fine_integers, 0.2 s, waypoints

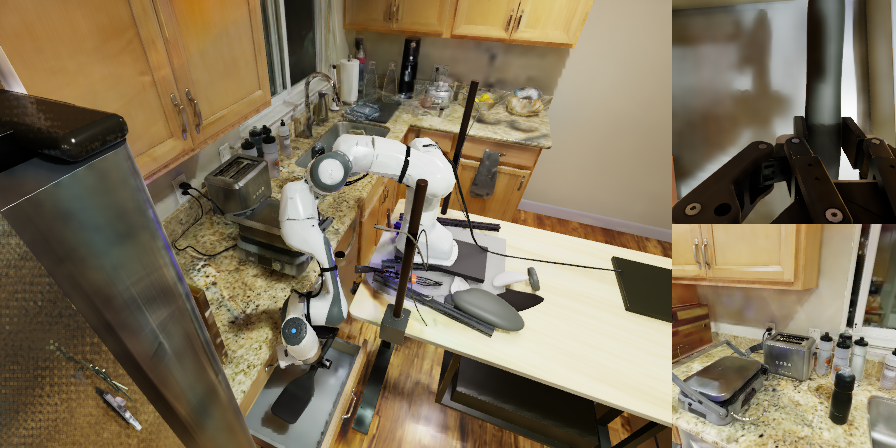R 199 440 -139, -2 -29 -96, -100 9 -1, 27. Camera -88 961 964, 29 -71 -64, -92 -38 0
19912,44016,-13869,19635,-21559,2989,2722

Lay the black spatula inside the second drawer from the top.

19705,45749,-23043,19747,-21680,2563,0
